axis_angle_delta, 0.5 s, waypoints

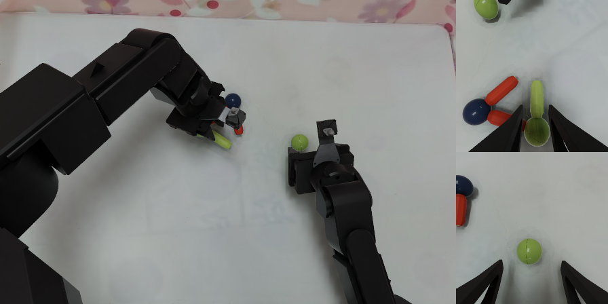R 372 -122 45, 67 6 -74, 10 -100 1, 65. L 423 54 48, -28 -41 -87, -82 58 0, 29. Camera 201 100 790, 23 -9 -97, -8 -99 7

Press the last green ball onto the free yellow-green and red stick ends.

right position: 1.9 0.3 -2.4; rotation: 0.77 0.62 0.11 0.3; gripper: 6.6
left position: -1.2 -1.3 -2.8; rotation: 0.21 0.54 -0.81 0.8; gripper: 3.1
